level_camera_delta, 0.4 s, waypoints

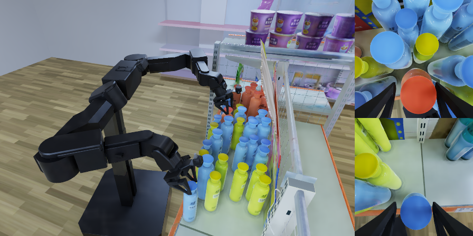R 47 593 458, 56 79 -25, -40 -1 -92, 53. L 261 568 906, 45 86 -25, -49 0 -87, 57. Base. Camera 770, 0 56 83, 100 0 0

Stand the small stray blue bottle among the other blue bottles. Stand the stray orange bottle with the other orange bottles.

R500500500500500500501 L498500499500501500502 B500500500
